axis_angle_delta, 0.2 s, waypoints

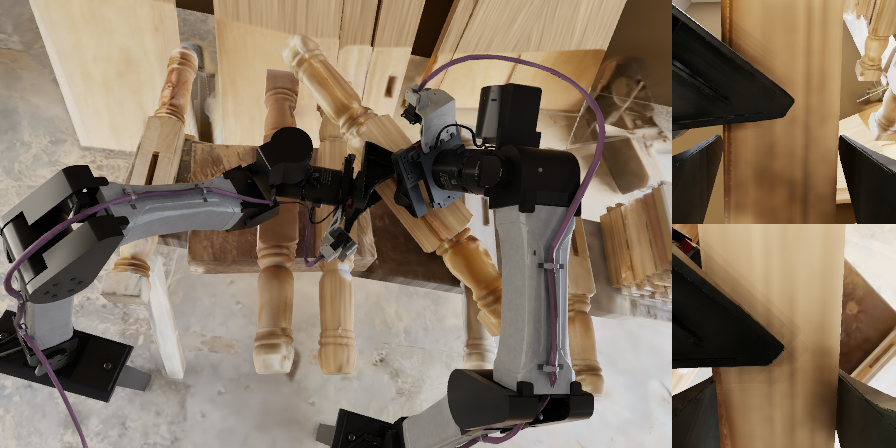R 368 -167 293, 40 44 -81, 79 -62 5, 67. L 375 -136 286, 15 -99 4, 4 -3 -100, 87. Camera -10 -15 850, 44 -8 -90, 25 -95 21

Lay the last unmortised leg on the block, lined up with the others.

right position: 0.1 0.0 0.1; rotation: 0.25 -0.63 -0.74 0.6; gripper: 2.6
left position: 0.5 0.0 -0.1; rotation: 0.05 0.01 1.00 1.6; gripper: 8.7
